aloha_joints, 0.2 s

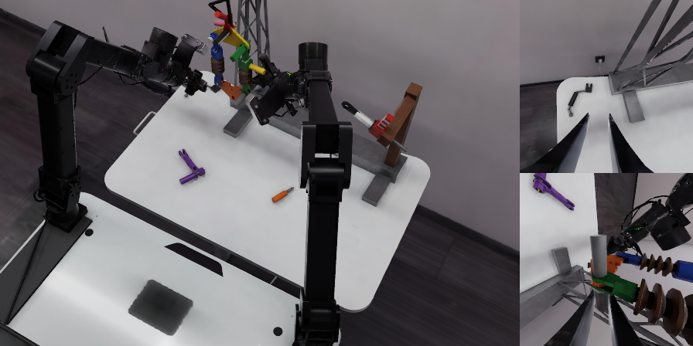R joints 29 130 108 -25 -47 -130, 445 74 209, 6 87 -50, 1 50 87, 18. L joints -2 105 58 3 13 4, 465 246 119, 66 -26 -71, -24 -96 12, 28. Camera -399 -397 1233, 51 27 -82, 48 -88 0
[-0.040, 1.829, 1.006, 0.050, 0.229, 0.062, 0.32, 0.500, 2.266, 1.880, -0.434, -0.815, -2.277, 0.20]

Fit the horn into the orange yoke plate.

[0.008, 1.962, 1.178, -0.110, 0.271, 0.223, 0.34, 0.500, 2.266, 1.880, -0.434, -0.815, -2.277, 0.00]
